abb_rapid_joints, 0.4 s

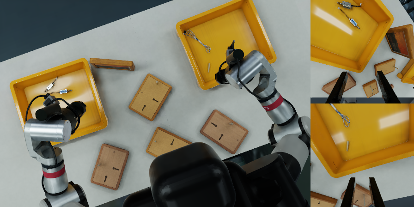R joints -27 -42 0 -108 -41 103 -52, 304 -323 111, 1 -1 -100, -31 -95 0, 25. L joints -36 40 5 -108 47 104 38, 373 270 173, 17 -18 -97, 48 -84 24, 63. Camera 253 -4 1294, 5 -1 -100, -34 -94 -1
T_ROB_R: MoveAbsJ [-27.1,-41.9,0.5,-108.5,-41.1,102.8,-52.4], vmax, fine, tool0;
T_ROB_R: g_MoveTo 24.8;
T_ROB_L: MoveAbsJ [-36.3,39.9,5.4,-108.4,47.0,104.1,38.4], vmax, fine, tool0;
T_ROB_L: g_MoveTo 62.6;

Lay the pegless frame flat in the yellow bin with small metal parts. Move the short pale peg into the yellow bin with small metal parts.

T_ROB_R: MoveAbsJ [-39.2,-37.2,7.2,-91.4,-37.1,97.9,-45.6], vmax, fine, tool0;
T_ROB_R: g_MoveTo 24.2;
T_ROB_L: MoveAbsJ [-52.4,31.2,-0.4,-90.0,39.5,95.9,20.4], vmax, fine, tool0;
